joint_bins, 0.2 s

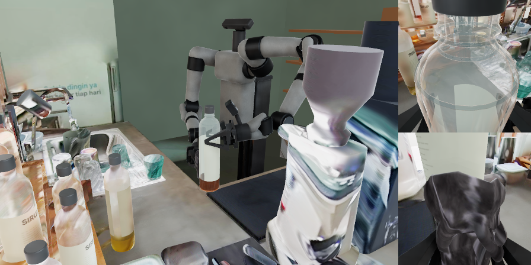R joints -8 1 -62 -87 8 4 -2, 388 296 136, 43 89 -10, 90 -44 0, 44. L joints -42 99 -76 -106 76 -42 -32, 407 349 264, 81 -56 -18, -57 -82 0, 65. Camera 947 1093 618, -53 -78 -34, -83 56 0

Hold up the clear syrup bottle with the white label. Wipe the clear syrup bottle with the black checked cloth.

131 124 128 141 124 116 126 0 128 128 128 128 128 128 128 69
